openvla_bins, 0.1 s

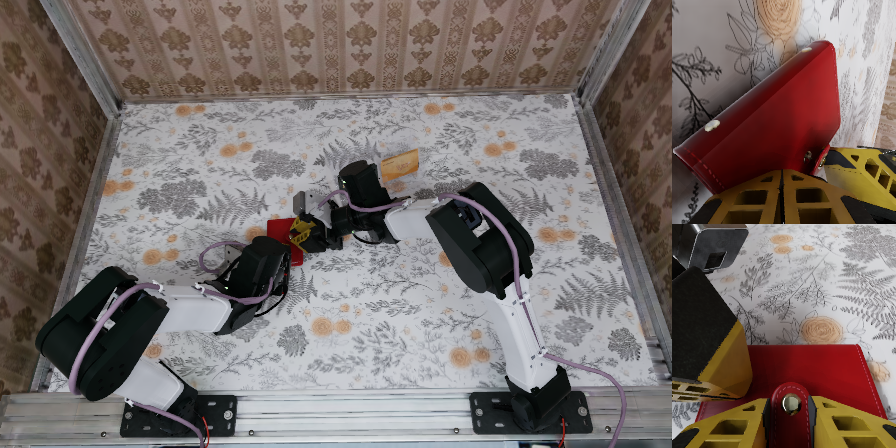R -77 22 1039, -90 27 35, -5 -85 53, 21. L -105 59 1025, 23 -35 91, 12 -92 -39, 0. Camera 947, -3 -50 -86

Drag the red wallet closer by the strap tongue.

128 128 128 128 129 128 39 128 128 128 128 128 128 1
